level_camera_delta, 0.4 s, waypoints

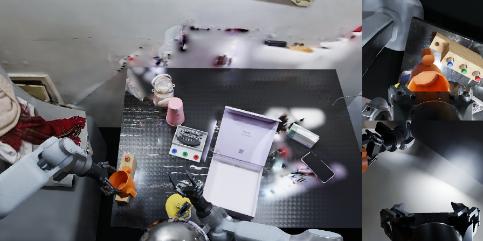R -3 1037 379, -55 -60 57, 60 -77 -23, 101. L -214 1144 370, 52 86 -3, -29 21 94, 85. Camera 1344, 1 87 49, 100 -1 0

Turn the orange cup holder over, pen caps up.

R500500500500500500499 L488518495500499506459
